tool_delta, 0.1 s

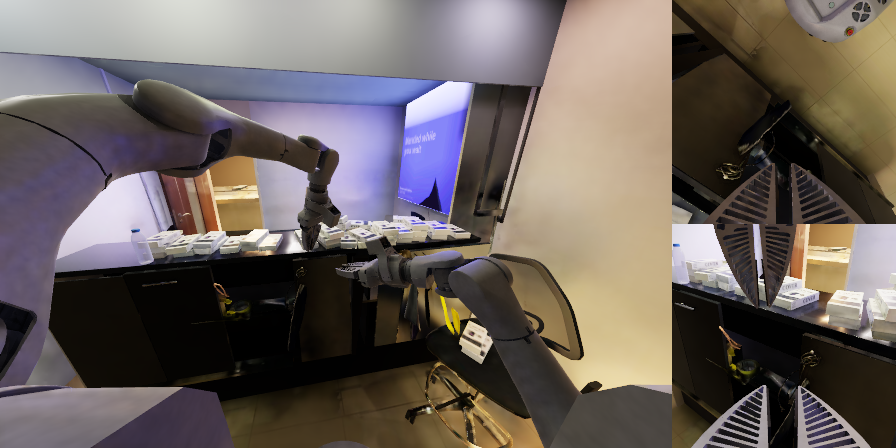R 19 350 570, -65 38 65, 71 0 71, 22. L -107 306 655, -21 95 24, -61 7 -79, 9. Base. Camera 481, 0 31 95, 100 1 0

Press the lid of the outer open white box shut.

R500500500500500500499 L500500500500500500501 B510500495
